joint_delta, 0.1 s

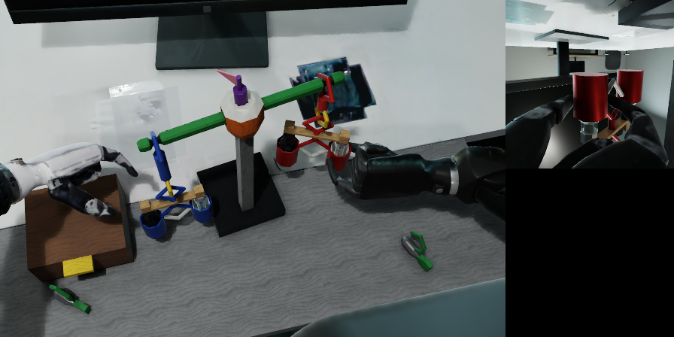R joints -45 -48 53 15 -114 3 -51, 498 -140 129, 85 47 -24, -48 88 0, 33, tips 3 86 174, 5 142 186, -7 91 119, -27 92 121, -46 95 119. L joints -53 44 -27 30 -2 -16 -53, 493 201 142, -41 -60 -69, 82 -57 1, 58, tips 13 92 166, 16 172 169, 22 103 108, 41 105 108, 58 110 104. Camera 107 80 868, 47 -10 -88, -20 -98 0

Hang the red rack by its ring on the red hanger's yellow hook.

R503506506512494506493489t500500500i500500500 L500500500500500500500506t500501500i500500500
